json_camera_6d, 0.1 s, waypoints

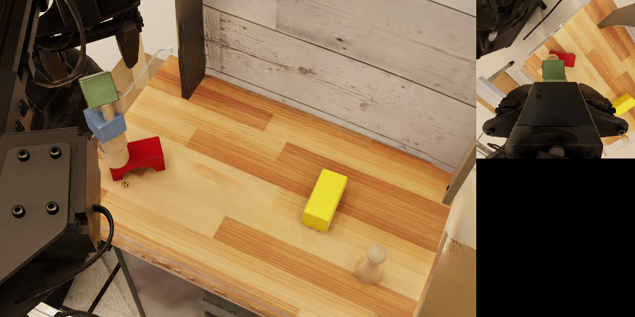R -130 -89 562, 1 54 84, 92 -33 20, 50. Camera 626, 0 -53 -85
{"arm": {"position": [-0.130, -0.089, 0.562], "rotation": [-0.389, -0.777, 0.495, 0.921, -0.331, 0.204], "gripper": 0.050}}

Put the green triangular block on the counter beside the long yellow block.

{"arm": {"position": [-0.137, -0.091, 0.566], "rotation": [-0.436, -0.765, 0.475, 0.900, -0.372, 0.227], "gripper": 0.050}}
